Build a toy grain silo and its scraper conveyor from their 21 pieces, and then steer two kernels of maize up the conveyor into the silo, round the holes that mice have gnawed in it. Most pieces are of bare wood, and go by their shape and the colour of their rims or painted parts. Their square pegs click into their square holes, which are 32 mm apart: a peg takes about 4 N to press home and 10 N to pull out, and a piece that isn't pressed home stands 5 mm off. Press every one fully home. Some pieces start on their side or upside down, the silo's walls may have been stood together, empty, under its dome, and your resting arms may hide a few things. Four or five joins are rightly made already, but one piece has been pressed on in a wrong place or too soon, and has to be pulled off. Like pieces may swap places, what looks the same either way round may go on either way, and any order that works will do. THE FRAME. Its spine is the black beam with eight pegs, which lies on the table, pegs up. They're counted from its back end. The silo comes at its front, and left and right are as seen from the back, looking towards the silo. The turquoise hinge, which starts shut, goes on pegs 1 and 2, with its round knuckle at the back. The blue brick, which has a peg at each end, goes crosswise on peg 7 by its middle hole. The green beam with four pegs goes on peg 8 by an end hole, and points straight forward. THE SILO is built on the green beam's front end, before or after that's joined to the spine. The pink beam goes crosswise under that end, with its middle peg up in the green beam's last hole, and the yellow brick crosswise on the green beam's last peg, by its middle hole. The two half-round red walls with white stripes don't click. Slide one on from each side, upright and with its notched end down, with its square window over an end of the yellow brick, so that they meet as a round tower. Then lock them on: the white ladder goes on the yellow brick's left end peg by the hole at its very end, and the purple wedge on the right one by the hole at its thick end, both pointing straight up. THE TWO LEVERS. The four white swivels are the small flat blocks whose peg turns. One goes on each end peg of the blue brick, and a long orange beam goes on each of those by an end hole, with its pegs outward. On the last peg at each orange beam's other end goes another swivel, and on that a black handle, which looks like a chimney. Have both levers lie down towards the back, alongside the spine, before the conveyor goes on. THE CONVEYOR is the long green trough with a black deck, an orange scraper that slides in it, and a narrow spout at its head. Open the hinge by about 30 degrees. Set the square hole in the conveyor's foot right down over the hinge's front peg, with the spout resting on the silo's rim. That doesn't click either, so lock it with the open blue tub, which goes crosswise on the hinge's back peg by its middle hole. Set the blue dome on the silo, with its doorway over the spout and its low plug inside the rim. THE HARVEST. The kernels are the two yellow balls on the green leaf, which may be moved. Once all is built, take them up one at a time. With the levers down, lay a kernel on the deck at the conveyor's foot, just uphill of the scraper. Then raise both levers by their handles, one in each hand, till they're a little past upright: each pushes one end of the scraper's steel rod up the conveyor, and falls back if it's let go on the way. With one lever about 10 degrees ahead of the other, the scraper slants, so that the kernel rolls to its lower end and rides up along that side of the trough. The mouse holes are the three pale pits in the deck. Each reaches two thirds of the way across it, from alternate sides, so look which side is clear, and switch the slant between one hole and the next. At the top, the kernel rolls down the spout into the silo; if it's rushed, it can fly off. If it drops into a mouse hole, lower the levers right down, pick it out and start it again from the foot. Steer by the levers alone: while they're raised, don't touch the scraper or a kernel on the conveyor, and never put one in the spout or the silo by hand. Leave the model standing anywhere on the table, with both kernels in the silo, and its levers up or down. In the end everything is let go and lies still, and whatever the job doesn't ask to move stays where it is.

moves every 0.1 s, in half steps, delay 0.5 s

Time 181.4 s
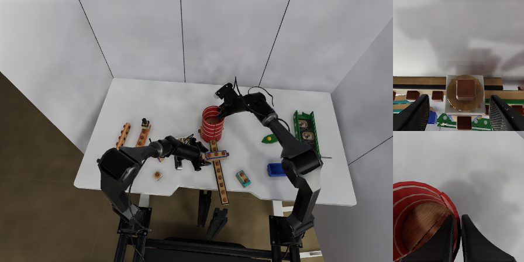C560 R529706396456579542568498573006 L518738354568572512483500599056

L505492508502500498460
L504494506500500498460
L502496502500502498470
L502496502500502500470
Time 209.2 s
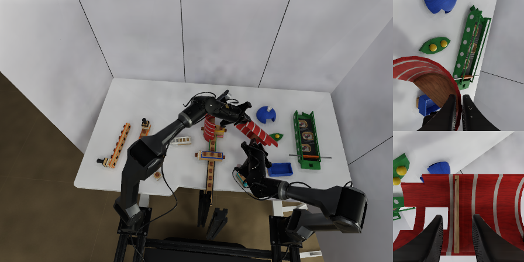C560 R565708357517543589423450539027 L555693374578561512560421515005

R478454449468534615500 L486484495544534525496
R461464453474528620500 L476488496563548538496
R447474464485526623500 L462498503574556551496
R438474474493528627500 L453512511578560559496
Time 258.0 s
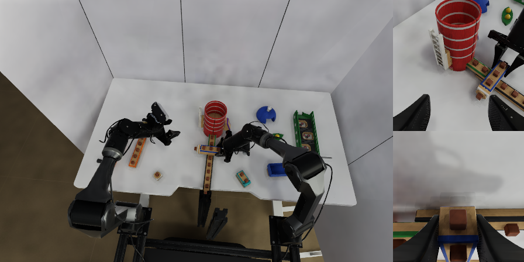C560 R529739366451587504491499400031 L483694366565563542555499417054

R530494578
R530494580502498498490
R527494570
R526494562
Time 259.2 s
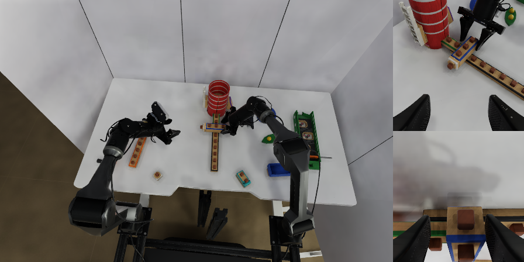C560 R536739395450587503494500400054 L483696367564563543556498418054

R522466498
R528450496
R532436496
R520450497
R510468497
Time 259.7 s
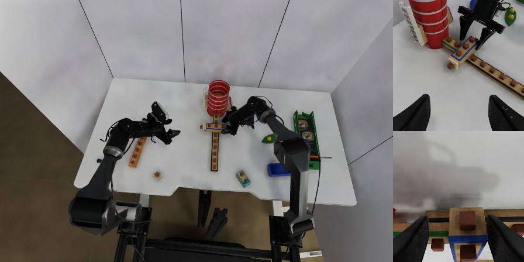C560 R537739395450587503494500400055 L483696367564563543556498418054

R502484496
R500490496
R500490496
R500490496
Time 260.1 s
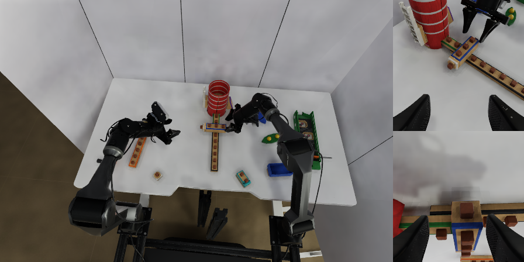C560 R542732395451587503493500400055 L483696367564563543556498418054

R500492498
R500496498
hold
hold
hold
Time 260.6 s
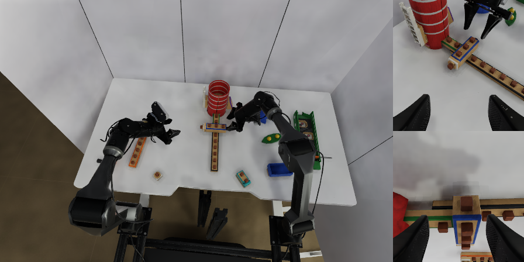C560 R542731395450587503493500400055 L483695367564563543556498418054

R499486480508490493500
R499470462513478489500
R498458416528452474500
R487454379542426465500
R490462352551408458500
R500470352557398456500
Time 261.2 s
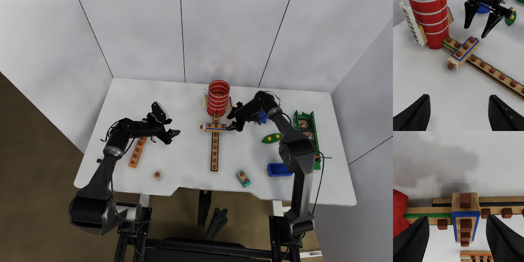C560 R542730394451587503494500400055 L483695367564563543556498418054

R516482359559394458500
R527490368561392460500
R536502379559392462500
R540510389559392462500
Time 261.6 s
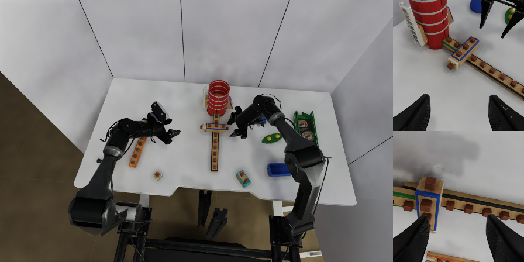C560 R541721372466594505536518408055 L483695367564563543556498418054

R543524403560390464500
R544532415558388464500
R539548429556390466500
R534558439556390468500
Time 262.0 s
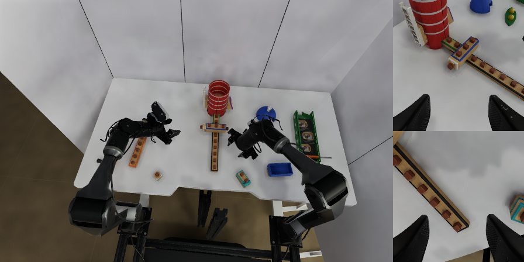C560 R545718349480596517580526446055 L483695367564563543556498418054

R516560465543414479500
R501558484531436486500
R488534497518464497500
R484514501510480501500
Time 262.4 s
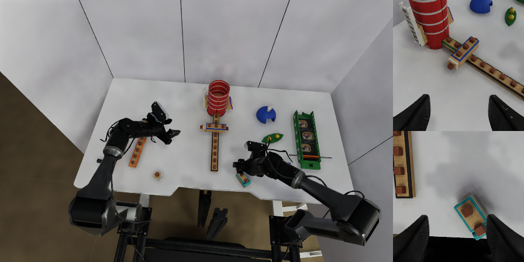C560 R555724331484593534599514509055 L483695367564563543556498418054

R484502501504490502500
R486502501502492502500
R488502501502494502500
R490502501502494502500
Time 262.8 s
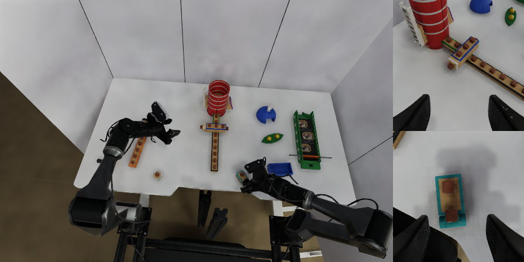C560 R559734326479588544589498546055 L483695367564563543556498418054

R492502501
R496504498
R498504498
hold
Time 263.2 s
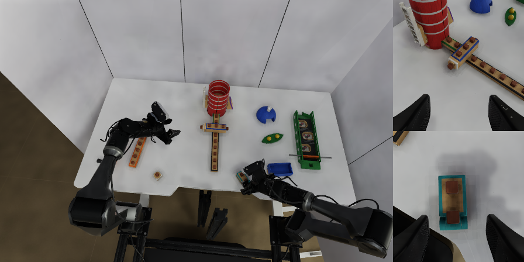C560 R558734326477587545587498549055 L483695367564563543556498418054

hold
hold
hold
R496514506
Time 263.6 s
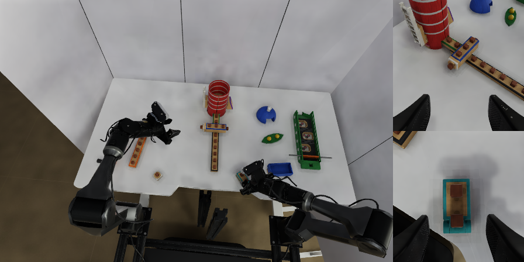C560 R557734326476586545586498550055 L483695367564563543556498418054

R491528515
R487536521
R488540523
R491532521
R493524517
R497512510
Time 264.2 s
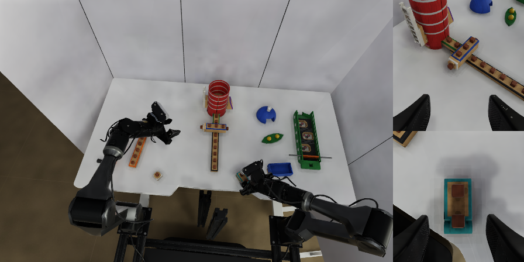C560 R556735327476586544585497552055 L483695367564563543556498418054

R500504506
R502500504
R504500504
R504500504498502500460
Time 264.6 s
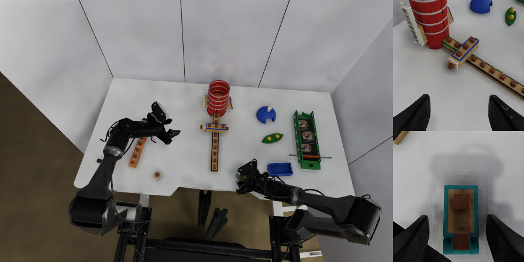C560 R554742330476586544585497553055 L483695367564563543556498418054

R504500504500502500460
R502500504500502500460
R500500502500502502469
R500500500500500500469
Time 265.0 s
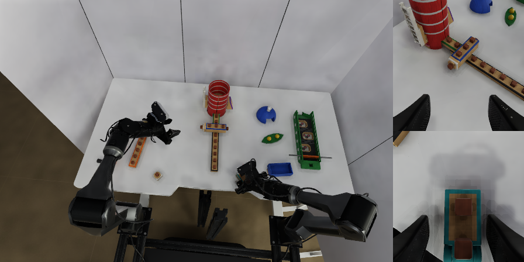C560 R554742330475586544585497552048 L483695367564563543556498418054

R500500500500500500469
R500484500
R500470500
R491432513498508500490
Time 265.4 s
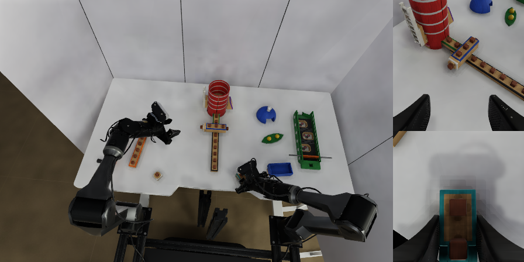C560 R554743330476586544586498552031 L483695367564563543556498418054

R478400526496516500490
R451398544494534498490
R430412553490548497490
R408444563494562498490
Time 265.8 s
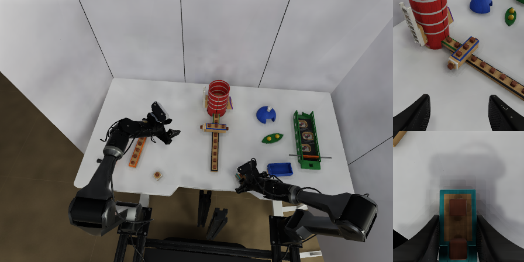C560 R554742330475586544585498552031 L483695367564563543556498418054

R400468567498570498490
R406502559504568498490
R413526550510564499490
R444540530510544499490
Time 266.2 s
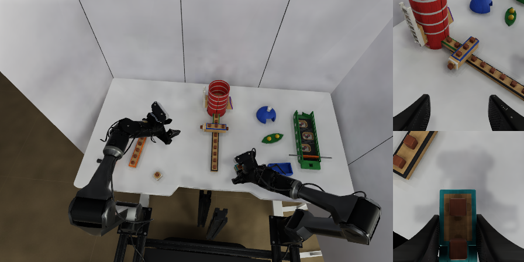C560 R547727337483588545592499538031 L483695367564563543556498418054

R471540514508526499490
R490526501504510500490
R492514497
R492506495
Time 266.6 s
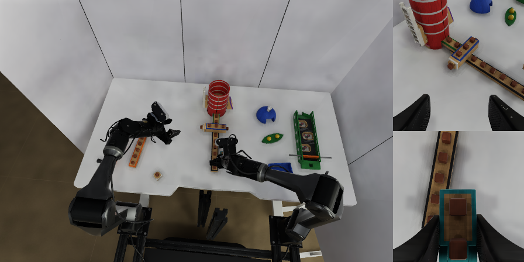C560 R528728348501588548600499500031 L483695367564563543556498418054

R494502496
R496500496
R498498496
R498496496
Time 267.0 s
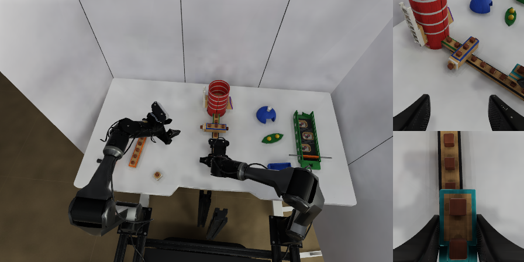C560 R526733349506587549600498491031 L483695367564563543557498418054

R498496496
hold
hold
hold
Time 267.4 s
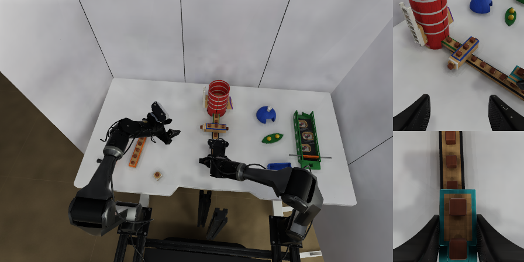C560 R525734349506587550600498491031 L483695367564563543557498418054

hold
hold
R498504496
R495512492
R495514492
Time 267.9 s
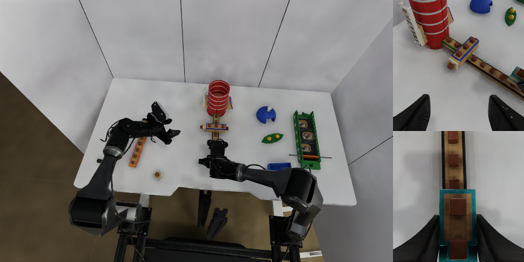C560 R525734349505586550600498492031 L483695367564563543557498418054

R496516494
R496516498
R498516500
R498514500
R500510500
R500508500
